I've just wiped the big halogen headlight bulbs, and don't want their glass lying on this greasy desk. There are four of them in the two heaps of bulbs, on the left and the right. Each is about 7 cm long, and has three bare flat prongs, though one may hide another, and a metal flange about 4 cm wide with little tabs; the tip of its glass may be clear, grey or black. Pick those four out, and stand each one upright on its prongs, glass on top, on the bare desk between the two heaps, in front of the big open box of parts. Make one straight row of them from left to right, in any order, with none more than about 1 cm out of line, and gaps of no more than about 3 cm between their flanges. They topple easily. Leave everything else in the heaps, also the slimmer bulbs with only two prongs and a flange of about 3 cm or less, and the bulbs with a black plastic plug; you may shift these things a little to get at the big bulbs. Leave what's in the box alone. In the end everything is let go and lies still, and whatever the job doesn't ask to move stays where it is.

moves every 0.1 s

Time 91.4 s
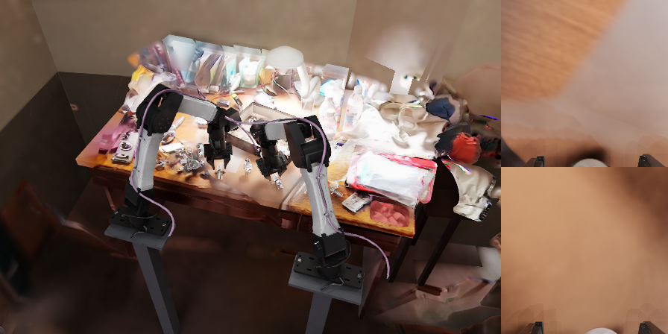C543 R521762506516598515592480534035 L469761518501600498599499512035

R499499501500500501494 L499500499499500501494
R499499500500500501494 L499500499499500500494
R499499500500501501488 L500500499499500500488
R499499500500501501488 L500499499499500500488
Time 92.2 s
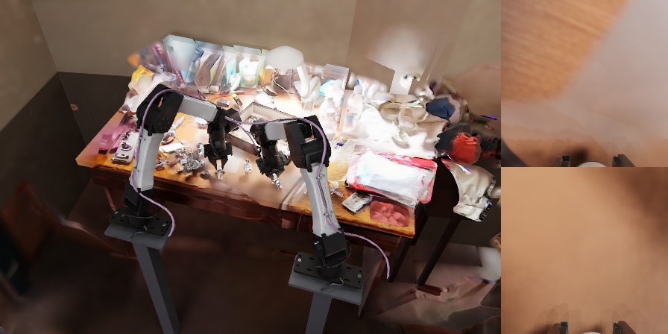C543 R521762506516598515592480534016 L469761517501600498599499512016

R499499500500500501494 L500499500500500500494
R499499500500500500504 L500499500500500500494
L500499500500500500504
hold
R499496500 L500496500
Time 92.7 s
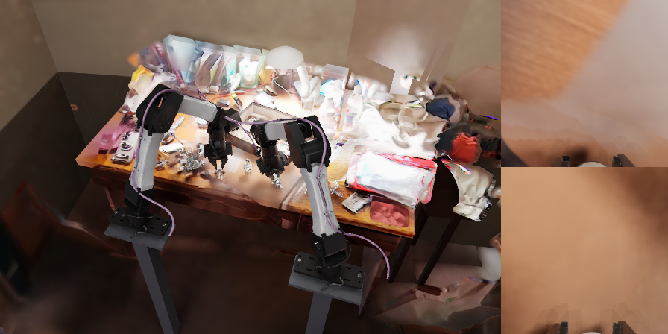C543 R521762506516598515592480534016 L469761517501600498599500512016

R499493501 L500493500
R499484501 L500484500
R499475501 L502475502
R500472501 L503471503
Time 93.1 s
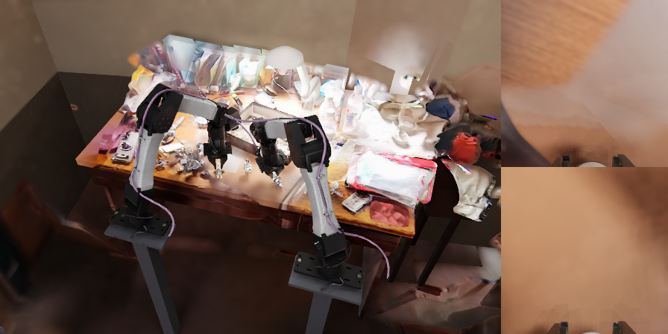C543 R520759507516598515592480534016 L468759517499600496599502512016

R501471499 L503470502
R501476498 L501476501
R501479499 L501480501502500498500
R500482500 L502484502502500497500
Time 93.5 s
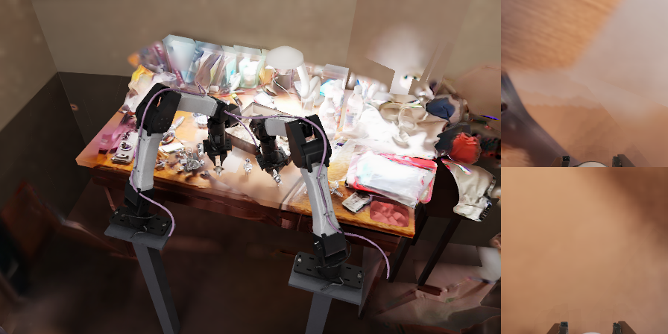C543 R521757506516598513592480534016 L468756516498600495599503512016

R500483501 L503486503503500497500
R500484502503500501500 L504487504503500497500
R499484502503500501500 L504487504503500497500
R499485503503500501500 L504488504503500497500
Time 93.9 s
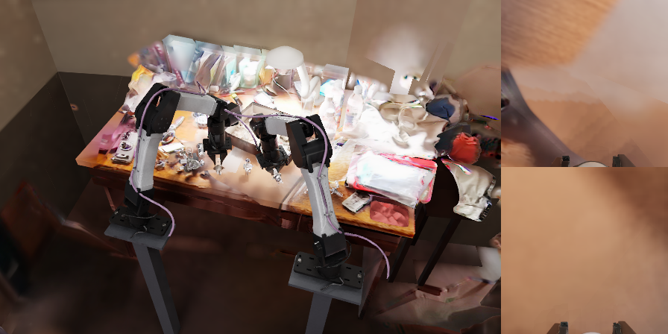C543 R521755506516598514592480534016 L468754517499600496599502512016

R499490502 L503491503503500497500
R500496501 L501496501
R501501499
R501503499 L500503500
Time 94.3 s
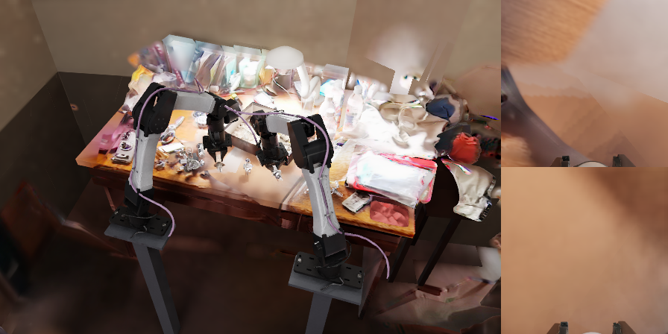C543 R520752507515598516592480534016 L469751517501600498599499512016

R501503499 L500504500
R501503500 L500504500
R501503500 L500504500
R500502500 L500503499
R500502499 L499503499
R501502500 L499503499
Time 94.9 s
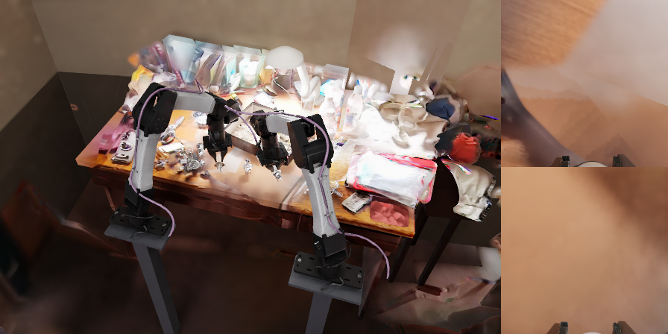C543 R520752507515598516592480534016 L469752518501600498599499512016

R500503499 L499502499
R500502500 L499502499
R501502499 L499502499
R501502499
R501502499
R501502499
R500502500501500501500 L500500500501502499500
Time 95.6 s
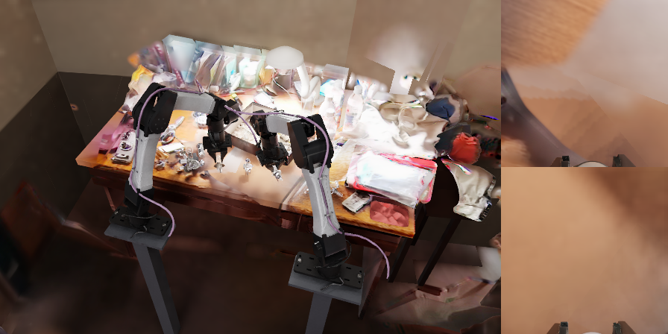C543 R521752507515598516592480534016 L469752517501600498599499512016

R499501501503499502500 L501500501502503498500
R496499503509497506500 L501498502506507496500
R493493508515496510500 L503494504510512493500
R488486513521494514500 L504489506514516490500
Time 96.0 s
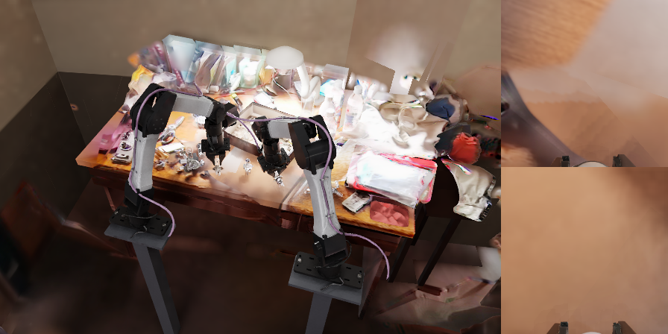C543 R522756504513597519592481534016 L467754516503600500600497507016

R483480521525493517500 L508485510518518488500
R479480525527492519500 L510484512520519487500
R477481527528491519500 L511485514520520487500
R476481527528491519500 L511486514521521487500
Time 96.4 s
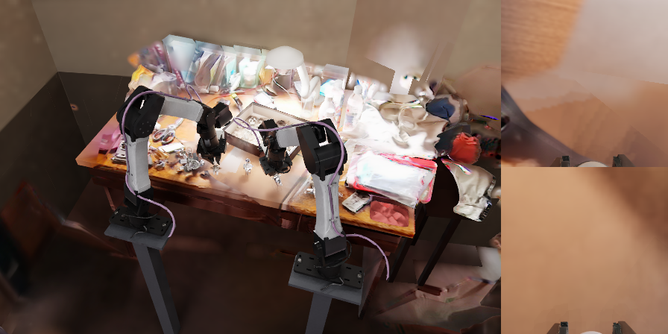C543 R520755505498592538592487536016 L467752516514598512599488488016

R475479528529490519500 L512485515521521486500
R474475528530490520500 L513484514522521486500
R474472529531490520500 L513481515522520485500
R475470528532490520500 L514480515522520485500
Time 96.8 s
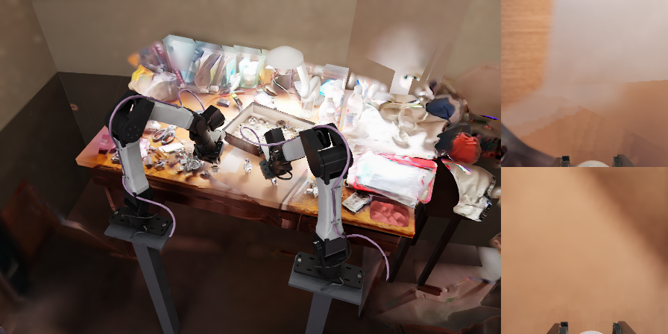C543 R516755507482582555591493541016 L467752516527594523593482467016

R475467527532490520500 L514479515522520485500
R476465525533490521500 L515479514523521484500
R476465523532489520500 L515478513523521484500
R478466521532489520500 L515477513524521484500
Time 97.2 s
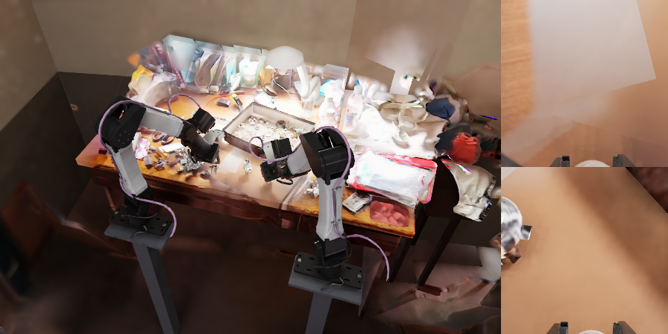C543 R513753510466564570589498545016 L467751516541586531583479449016

R479468520532489519500 L517474513524521484500
R482477515528490517500 L517473512525521483500
R485483511525491514500 L517472510525521483500
R486485510521493511500 L516471509525521484500
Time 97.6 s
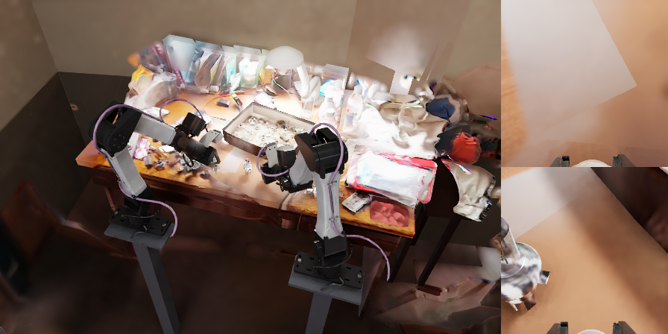C543 R510753513456546577587500550016 L468750516553577535572480434016

R489490507516494508500 L516470509524519485500
R491494505512496506500 L515470509522517486500
R494498503508496504500 L514470508522516486500
R495501502506497503500 L513471506522517486500
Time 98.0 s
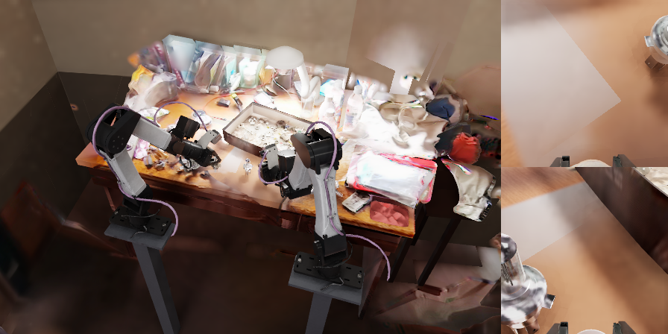C543 R508752515451535580585499552016 L469748517565567536560484422016

R496503500504497502500 L512472505520515487500
R496504500503498502500 L512471504521516487500
R497505499502498501500 L512470503522517486500
R497505498 L510472503521515487500
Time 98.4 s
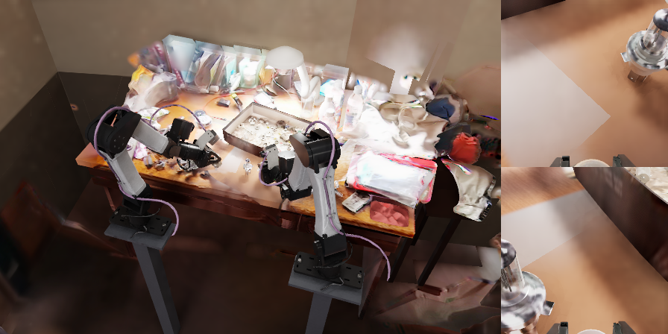C543 R508752515451532581585498553016 L470745516575556535548490413016

R497505498 L509475503518513489500
R497506498 L509478503514510492500
R497506498 L508481504511507494500
R497505498 L507485503508505495500
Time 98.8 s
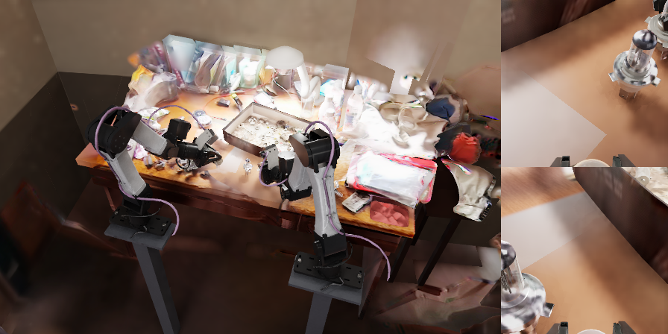C543 R508752515450531581585498553016 L471743516580549534541496409016

R497505498 L506487504507503495500
R498505497 L505487504506503495500
R498505497 L504490504505502496500
R499505497 L502493502503501498500
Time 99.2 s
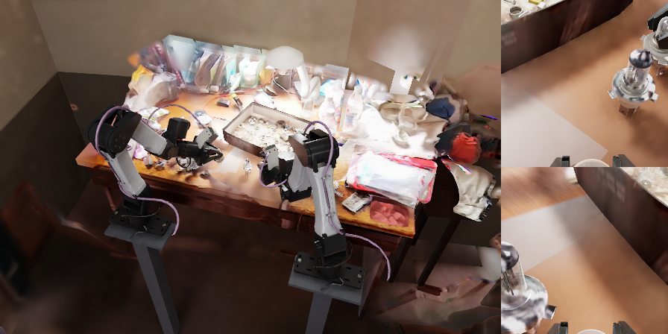C543 R508752515450530581585498553016 L472740517583545534539498408016

R499505498 L502496501
R500505498 L501499501
R500505498
R500505498
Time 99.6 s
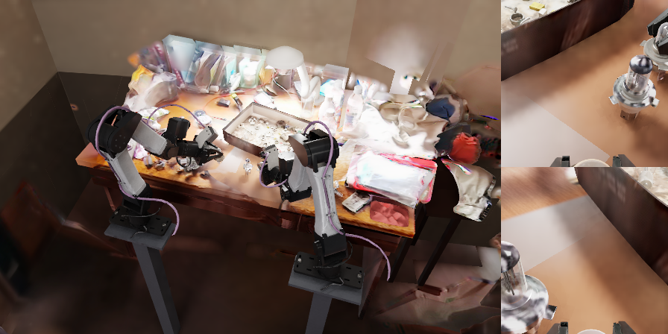C543 R508752515449530581584498554016 L473739517583544534539499408016

R500505498
R500505498
R501505498
R501505498
R501505498
R500505498
R501504498
R501501499
R501497499
R500497498
R500497498
R501496499
R501496499
R501496499
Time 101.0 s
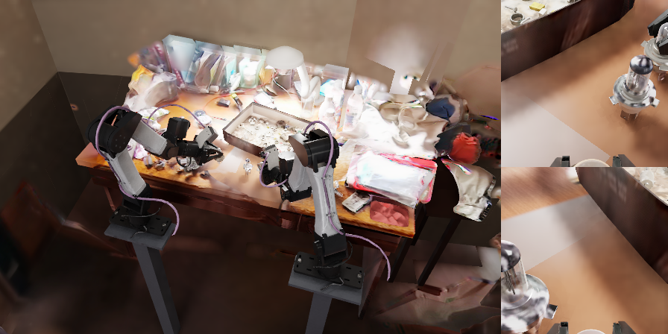C543 R508752515449530581584498554016 L473739517583544534539499408016

R500496499
R501496500
R501497500
R501497501
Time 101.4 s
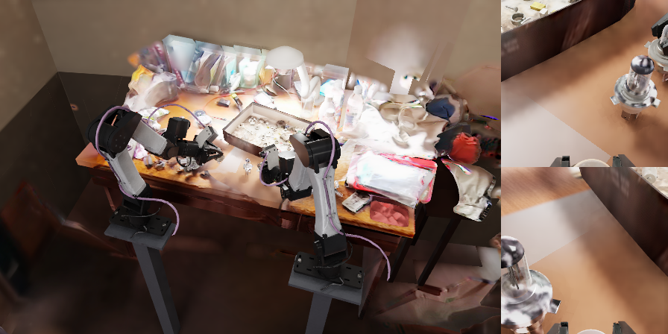C543 R508752515449532580584499554016 L473739517583544534539499408016

R500497501
R500497501
R500497501
R501497502
R501497502
R501497502
R500497501
R500498501
R500498501502500501500
R501498501503500502500
R501498500504500503500
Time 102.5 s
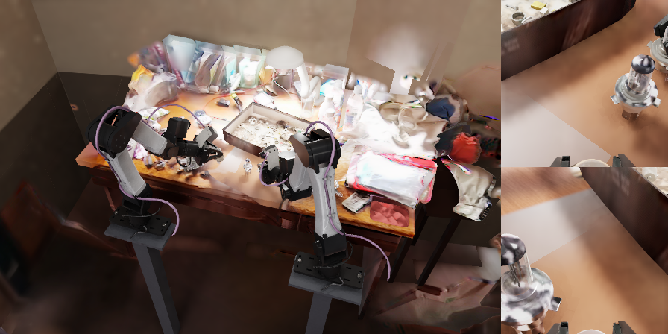C543 R508752514449532580584499554016 L473739517583544535539499408016

R500498500505500503500
R500498500506500504500
R500498500505500504500
R499498501504500503500
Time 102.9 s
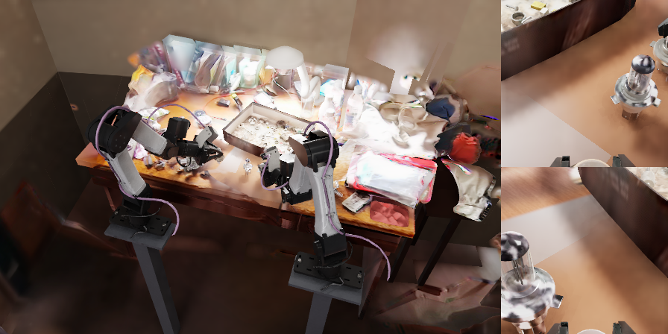C543 R508752514449528581584498554016 L473739517583544535539499408016

R499498502503500502500
R499498502
R499498502
R499498502
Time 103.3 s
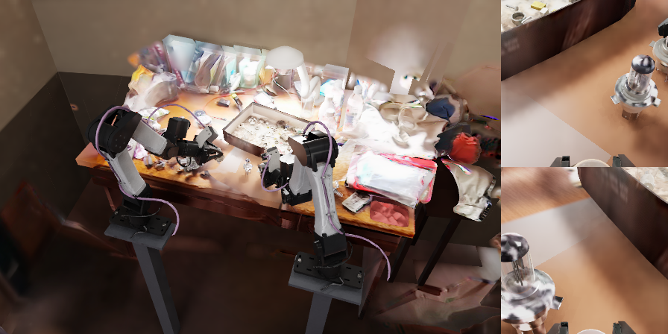C543 R508752514448526582584499554016 L473739517583544535539499408016

R499498502
R499499501
R499499501
R499498501
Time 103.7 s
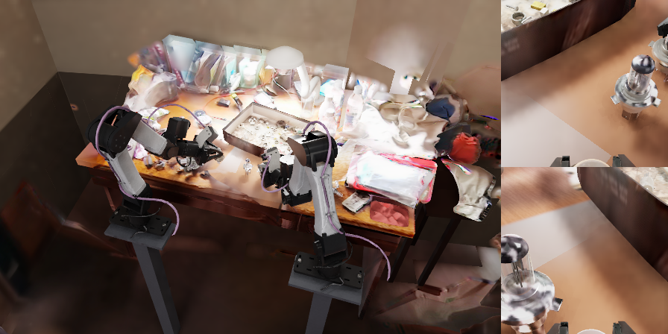C543 R508752514448526582584499554016 L473739517583544535539499408016

hold
hold
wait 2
R500499501500499500516
R500499501500499500516
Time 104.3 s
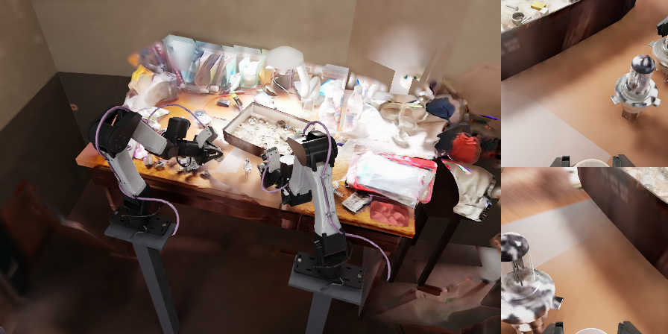C543 R508753513448527581584499554025 L473739517583544535539499408016

R499498501500499500511
R500495502
R500493503
R500493503
